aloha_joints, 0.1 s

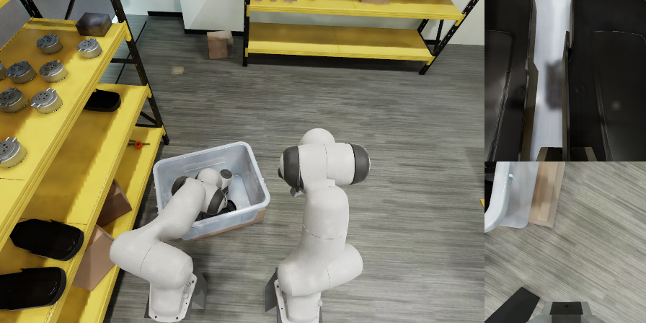R joints 18 25 -20 -146 38 166 -23, 422 -321 434, 0 0 -100, 51 -86 0, 0. L joints -18 101 7 -63 11 158 -96, 543 147 51, -3 21 -98, 94 35 5, 5. Camera -164 -13 1559, 55 1 -84, 5 -100 2
[-0.317, 1.757, 0.119, -1.096, 0.197, 2.751, -1.667, 0.07, 0.315, 0.437, -0.354, -2.547, 0.671, 2.903, -0.409, 0.00]

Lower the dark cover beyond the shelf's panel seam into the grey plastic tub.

[-0.318, 1.754, 0.120, -1.104, 0.195, 2.754, -1.679, 0.00, 0.315, 0.437, -0.354, -2.547, 0.671, 2.903, -0.409, 0.01]
